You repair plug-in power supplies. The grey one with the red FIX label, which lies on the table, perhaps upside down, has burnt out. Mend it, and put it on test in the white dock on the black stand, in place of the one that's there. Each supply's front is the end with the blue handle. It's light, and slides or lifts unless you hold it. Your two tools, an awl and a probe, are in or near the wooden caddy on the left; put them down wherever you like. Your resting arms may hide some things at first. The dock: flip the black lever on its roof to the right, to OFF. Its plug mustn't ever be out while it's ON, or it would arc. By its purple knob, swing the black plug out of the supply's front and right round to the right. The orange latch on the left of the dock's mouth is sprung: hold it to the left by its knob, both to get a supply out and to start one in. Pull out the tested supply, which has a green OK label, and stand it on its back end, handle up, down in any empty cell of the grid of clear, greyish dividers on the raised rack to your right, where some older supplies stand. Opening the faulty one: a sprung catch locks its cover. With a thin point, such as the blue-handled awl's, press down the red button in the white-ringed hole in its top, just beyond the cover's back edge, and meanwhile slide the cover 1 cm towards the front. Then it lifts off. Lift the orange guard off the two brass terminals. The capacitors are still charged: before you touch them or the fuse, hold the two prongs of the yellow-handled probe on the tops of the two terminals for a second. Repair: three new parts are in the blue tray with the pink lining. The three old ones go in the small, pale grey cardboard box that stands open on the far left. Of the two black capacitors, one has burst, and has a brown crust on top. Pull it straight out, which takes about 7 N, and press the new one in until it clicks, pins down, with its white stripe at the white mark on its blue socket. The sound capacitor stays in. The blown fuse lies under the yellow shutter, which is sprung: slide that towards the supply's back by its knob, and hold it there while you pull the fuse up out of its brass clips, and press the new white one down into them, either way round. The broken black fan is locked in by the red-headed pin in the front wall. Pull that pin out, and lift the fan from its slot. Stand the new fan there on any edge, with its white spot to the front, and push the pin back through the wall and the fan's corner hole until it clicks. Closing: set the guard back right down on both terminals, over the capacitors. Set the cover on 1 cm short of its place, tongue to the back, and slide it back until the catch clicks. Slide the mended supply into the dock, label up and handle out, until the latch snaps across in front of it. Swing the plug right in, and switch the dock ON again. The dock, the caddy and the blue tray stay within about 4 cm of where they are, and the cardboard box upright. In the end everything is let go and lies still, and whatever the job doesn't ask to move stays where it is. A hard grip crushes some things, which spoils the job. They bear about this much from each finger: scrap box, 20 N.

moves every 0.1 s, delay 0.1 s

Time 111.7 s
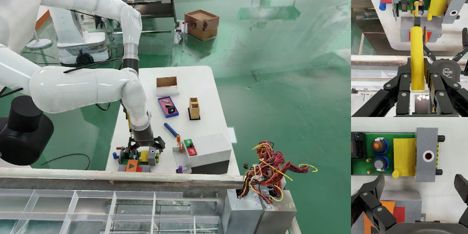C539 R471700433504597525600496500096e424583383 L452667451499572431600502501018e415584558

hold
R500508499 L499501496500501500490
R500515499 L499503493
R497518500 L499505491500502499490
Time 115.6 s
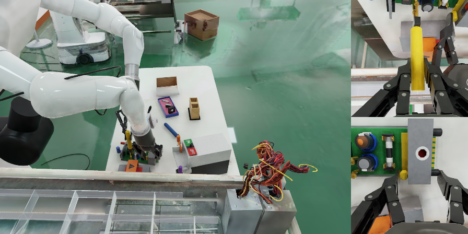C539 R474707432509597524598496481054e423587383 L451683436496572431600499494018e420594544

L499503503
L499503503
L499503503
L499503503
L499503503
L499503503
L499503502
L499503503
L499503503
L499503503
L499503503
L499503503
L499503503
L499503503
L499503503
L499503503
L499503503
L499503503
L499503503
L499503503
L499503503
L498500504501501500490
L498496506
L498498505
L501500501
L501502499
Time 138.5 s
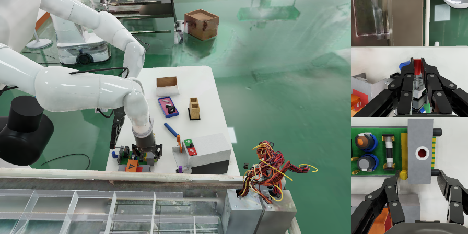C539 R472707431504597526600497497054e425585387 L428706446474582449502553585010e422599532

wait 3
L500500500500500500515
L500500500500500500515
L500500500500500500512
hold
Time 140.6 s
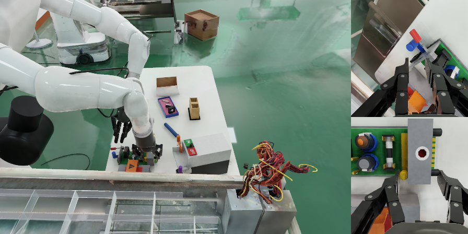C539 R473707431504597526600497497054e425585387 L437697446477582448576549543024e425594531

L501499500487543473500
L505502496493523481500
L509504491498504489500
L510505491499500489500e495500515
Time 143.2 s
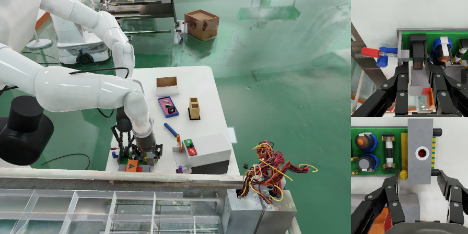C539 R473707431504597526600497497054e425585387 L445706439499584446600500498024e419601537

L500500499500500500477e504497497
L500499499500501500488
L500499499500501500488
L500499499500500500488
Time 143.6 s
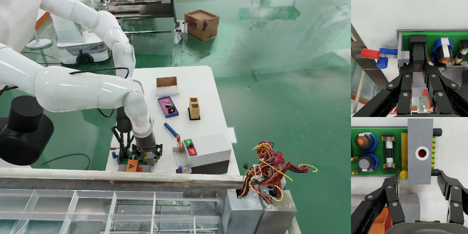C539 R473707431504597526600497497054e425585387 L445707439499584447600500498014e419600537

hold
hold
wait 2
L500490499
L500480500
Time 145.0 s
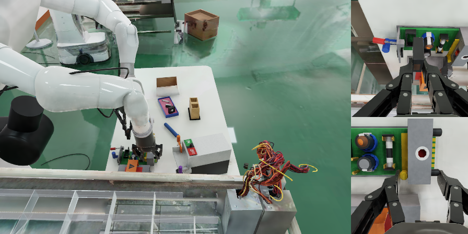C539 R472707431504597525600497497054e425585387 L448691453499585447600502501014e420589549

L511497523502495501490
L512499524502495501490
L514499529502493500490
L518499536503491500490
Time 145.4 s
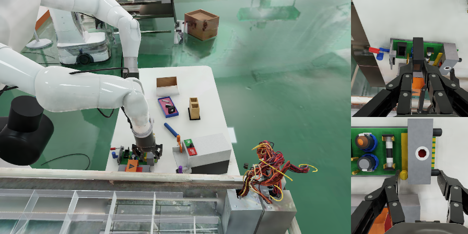C539 R472707431504597525600497497054e425585387 L453690464502586450599504509014e418586554

L511499524502494500490
L511499524502494500490
L514499530502493501490
L517499536502491501490
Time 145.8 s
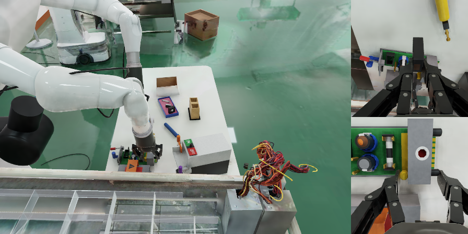C539 R472707431504597525600497497054e425585387 L458690475506588453598504519014e415584559

L512499524501494500490
L511499524502494500490
L513499529502492500490
L516499536502491500490
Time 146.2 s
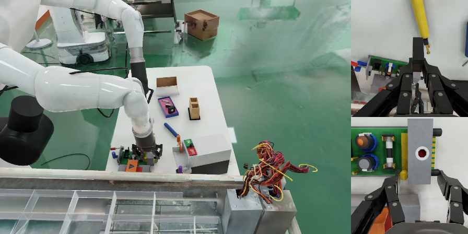C539 R472707431504597525600497497054e425585387 L463689486510589455596504529014e412582562

L511499525501494500490
L511499524501494500490
L514499529502492500490
L516499536502491500490
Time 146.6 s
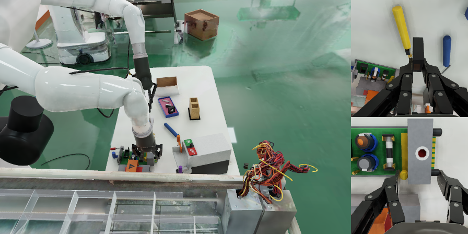C539 R472707431504597526600497497054e425585387 L468689498514590458592503538014e410580566

L511499524501494500490
L510499524501494501490
L513498529501493500490
L516498535502491500490
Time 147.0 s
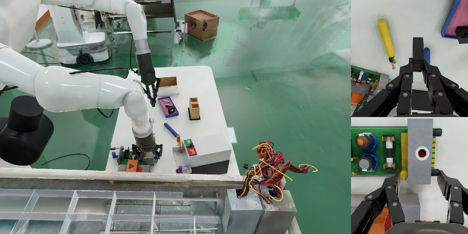C539 R473707431504597526600497497054e425585387 L473688509518590461588503547014e408579567

L510499524501494500490
L511498523501494500490
L513499530501492500490
L516498535501491499490
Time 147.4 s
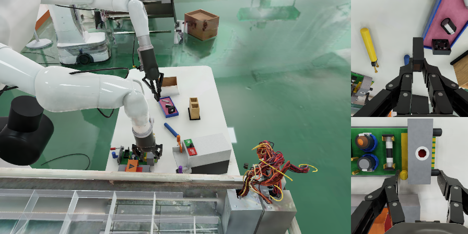C539 R473707431504597526600497497054e425585387 L478688520522591464583502556014e407577569

L510499524501494500490
L510499524501494500490
L513498528500492499490
L515498534501491499490
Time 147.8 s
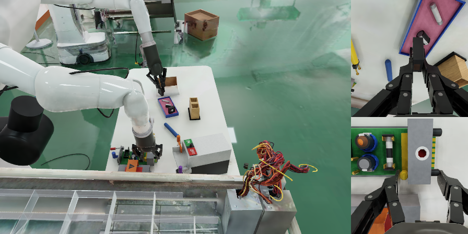C539 R473707431504597526600497497054e425585387 L483687531526591468577501564014e407577569

L510500524501494500490
L509500522501494500490
L511500527501492499490
L513500535502490499490
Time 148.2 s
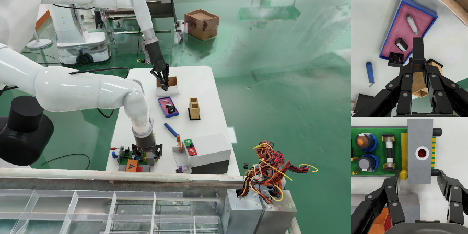C539 R473707431504597526600497497054e425585387 L487687542530591472570499571014e407576569

L508500525502493499490
L507501524503493499490
L507503530504492499490
L506504533504492499490
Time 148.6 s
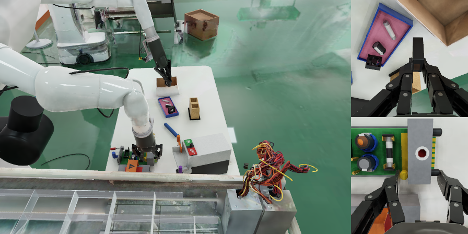C539 R473707431504597526600497497054e425585387 L491687553534591478561496579014e406576570

L504503528503493500490
L501502516502496500490
L502502512502496500490
L502502514502496500490
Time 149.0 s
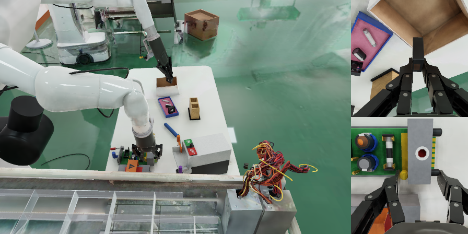C539 R473707431504597526600497497054e425585387 L493688562536592484554493584014e406576570

L501502515502497500490
L502501511502497499490
L502501510502497499490
L500502510
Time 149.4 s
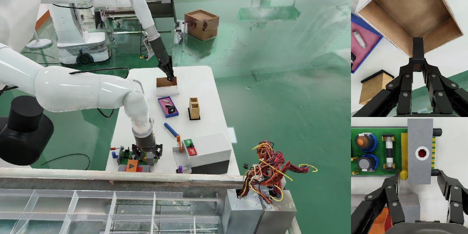C539 R473707431504597526600497497054e425585387 L494688566538592488550490586014e406576570

L500502510501498500490
L500502508501497500490
L500501507
L499501506
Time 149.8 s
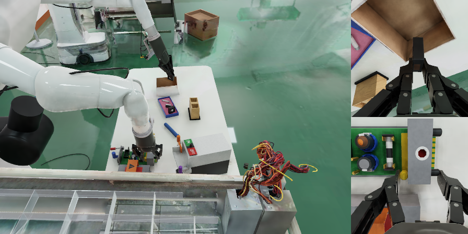C539 R473707431504597526600497497054e425585387 L495689569539592490547489587014e405576571

L499501503
hold
hold
L500515500
L500530499
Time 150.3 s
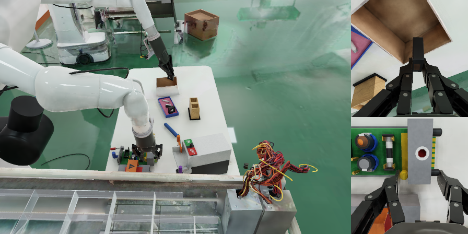C539 R473707431504597526600497497054e425585387 L495690571539592491547488587014e406576570

L498523498
L500522498
L503529500
L498523498
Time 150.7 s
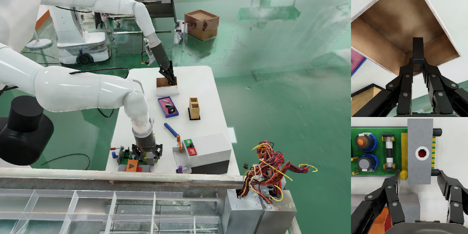C539 R473707431504597526600497497054e425585387 L495700571539592491548488587014e408582566

L500510497
L501506501
L499505500500499500517
L499502500500499500517
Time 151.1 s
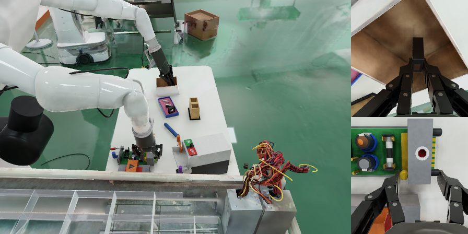C539 R473707431504597526600497497054e425585387 L495705570539592491547489588015e410585563

L499501502501500500513
L498501503
L498501502
L499501502
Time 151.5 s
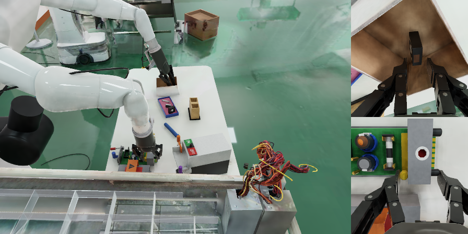C539 R473707431504597526600497497054e425585387 L495705570539592491547488588029e409585563

hold
L500484500
L500467499
L503465487
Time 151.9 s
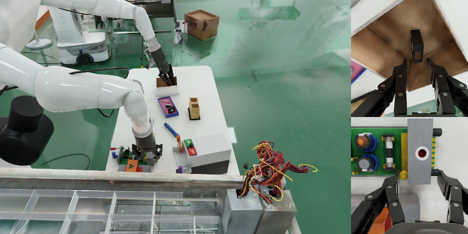C539 R473707431504597526600497497054e425585387 L494701569539592491546489588029e408583565

L503474471
L503487461500501500500
L503497465
L503502466501499500500
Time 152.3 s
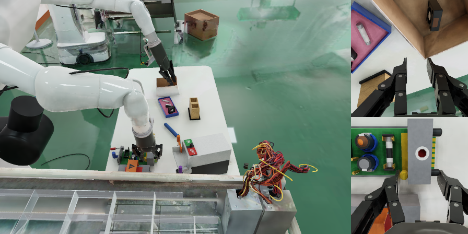C539 R473707431504597526600497497054e425585387 L496693559539592491544489589029e406577569

L504501477
L503501479501494499500
L501503477500485499500
L502502471500486498500
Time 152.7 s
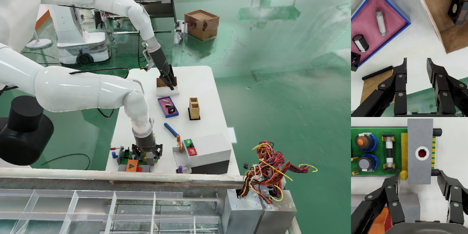C539 R473707431504597526600497497054e425585387 L496694548539592496534490594029e409578567

L501502478500485498500
L500503481500485498500
L499504480500485498500
L500503480500484498500
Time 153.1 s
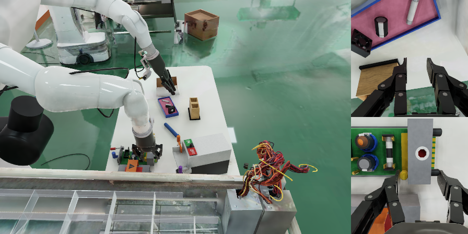C539 R473707431504597526600497497054e425585387 L497695539542591505508491599029e413581561

L501503479500484497500
L501503478499484496500
L499503479499484497500
L500502479499484496500
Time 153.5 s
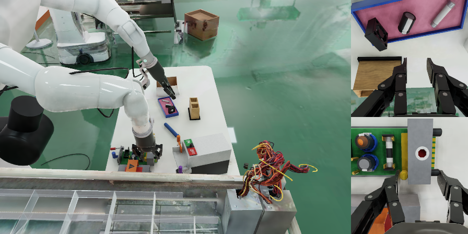C539 R473707431504597526600497497054e425585387 L496697531543589515481492598029e418587552

L501502480499486495500
L500502487500492497500
L500501489500493498500
L500501491499491497500
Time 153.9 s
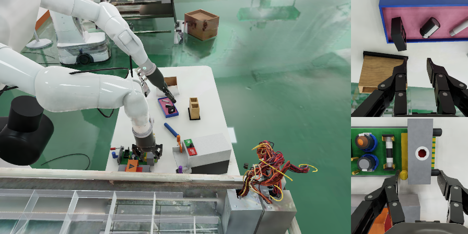C539 R473707431504597526600497497054e425585387 L496697525545587522463495593029e422593541

L500502489499493498500
L500501492500493498500
L501500495500495498500
L500501493499497499500e505497492
